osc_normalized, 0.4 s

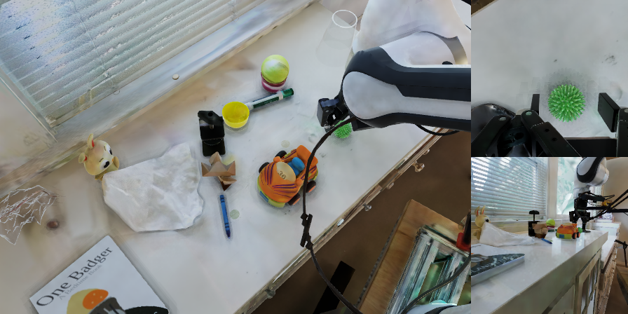R 353 -245 32, -2 2 -100, 71 71 0, 62. Camera 323 208 666, 25 -38 -89, -84 -55 0

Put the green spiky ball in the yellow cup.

[0.000, 0.003, 0.003, -0.010, 0.009, 0.005, -0.45]
